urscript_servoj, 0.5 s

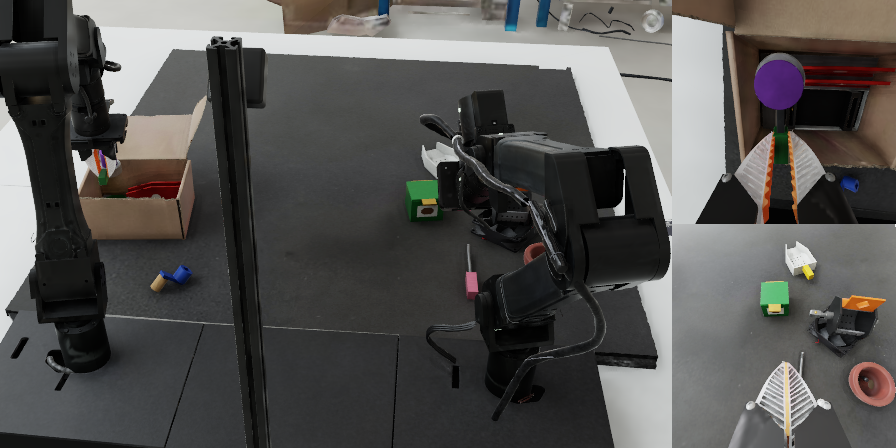R joints 19 52 27 -21 4 4, 271 -225 152, 70 10 -71, 14 -99 0, 0. L joints 14 105 76 -53 1 4, 354 363 116, 12 2 -99, 15 -99 0, 12. Camera -727 -118 813, 81 7 -59, 8 -100 0
servoj([0.3275, 0.9040, 0.4729, -0.3629, 0.0736, 0.0639]) # right
rq_move(255) # right
servoj([0.2449, 1.8259, 1.3201, -0.9307, 0.0096, 0.0633]) # left
rq_move(222) # left

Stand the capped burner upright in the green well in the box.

servoj([0.2585, 1.9072, 1.2229, -0.7437, -0.0048, 0.0446]) # left
rq_move(255) # left
